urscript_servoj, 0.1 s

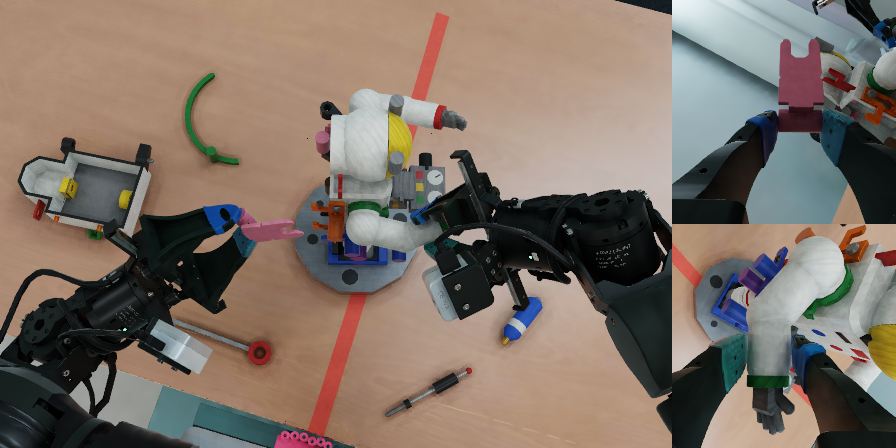R joints 59 53 -71 93 -30 43 38, 293 -63 236, 7 70 -71, 52 58 62, 26. L joints 33 -34 3 108 33 19 -43, 229 101 297, 69 -67 28, -8 -45 -89, 25. Camera 60 -38 912, 30 9 -95, 28 -96 0
servoj([1.0279, 0.9207, -1.2445, 1.6260, -0.5244, 0.7437, 0.6555]) # right
rq_move(185) # right
servoj([0.5702, -0.6014, 0.0528, 1.8838, 0.5808, 0.3388, -0.7590]) # left
rq_move(189) # left

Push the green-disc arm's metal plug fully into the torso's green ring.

servoj([1.0318, 0.9205, -1.2421, 1.6265, -0.5316, 0.7370, 0.6393]) # right
rq_move(255) # right
rq_move(255) # left
